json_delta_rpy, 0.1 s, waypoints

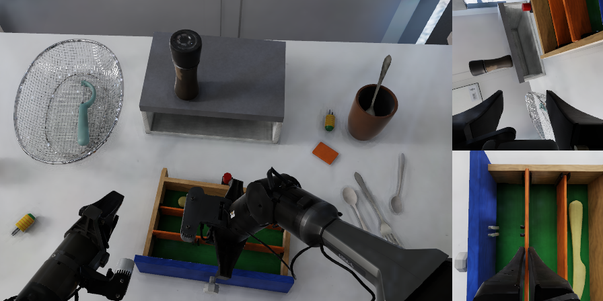R 270 15 66, 4 37 -93, 99 -11 0, 4. L 284 180 143, 88 -35 -33, -23 28 -93, 54. Camera 5 7 861, 49 -1 -87, 2 -100 3

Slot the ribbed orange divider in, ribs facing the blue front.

{"right": {"position": {"x": 0.0, "y": 0.0, "z": -8.0}, "rotation": {"roll": 1.3, "pitch": -0.3, "yaw": 0.0}, "grip": 0.00}, "left": {"position": {"x": 0.7, "y": 0.7, "z": -0.6}, "rotation": {"roll": -0.1, "pitch": 0.1, "yaw": 0.3}, "grip": 0.55}}
